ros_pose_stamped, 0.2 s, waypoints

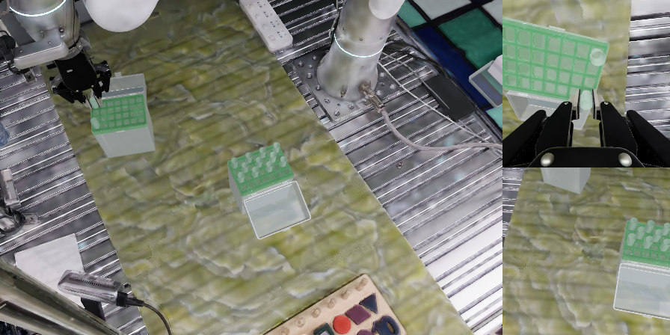R 633 -134 152, 0 0 -100, 100 -9 0, 14. Camera 615 528 1008, -23 -37 -90, -88 48 2
pose: {position: {x: 0.6334, y: -0.1337, z: 0.1522}, orientation: {x: 0.740, y: 0.673, z: 0.001, w: 0.000}}
gripper: {position: 0.0142}

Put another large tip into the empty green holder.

gripper: {position: 0.0028}
